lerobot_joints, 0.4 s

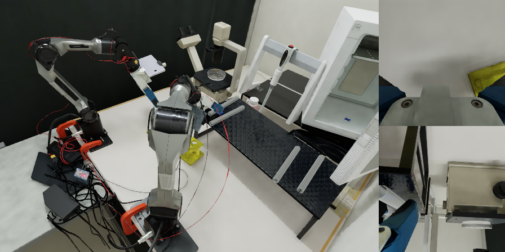R joints 44 91 -68 -40 40 21, 419 -59 167, 71 6 -71, -9 100 0, 35. L joints -14 69 -52 4 53 133, 287 223 103, 46 -14 -88, -19 -98 6, 142. Camera -196 -567 761, 51 54 -67, 77 -63 7
{"right_j1.pos": 43.6, "right_j2.pos": 90.8, "right_j3.pos": -68.3, "right_j4.pos": -40.1, "right_j5.pos": 39.7, "right_j6.pos": 20.9, "right_grip.pos": 24, "left_j1.pos": -13.9, "left_j2.pos": 69.2, "left_j3.pos": -52.2, "left_j4.pos": 4.1, "left_j5.pos": 52.9, "left_j6.pos": 132.5, "left_grip.pos": 100}

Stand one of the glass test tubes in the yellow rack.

{"right_j1.pos": 43.1, "right_j2.pos": 90.8, "right_j3.pos": -67.7, "right_j4.pos": -39.9, "right_j5.pos": 39.0, "right_j6.pos": 21.2, "right_grip.pos": 21, "left_j1.pos": -13.9, "left_j2.pos": 69.2, "left_j3.pos": -52.2, "left_j4.pos": 4.1, "left_j5.pos": 52.9, "left_j6.pos": 132.5, "left_grip.pos": 100}
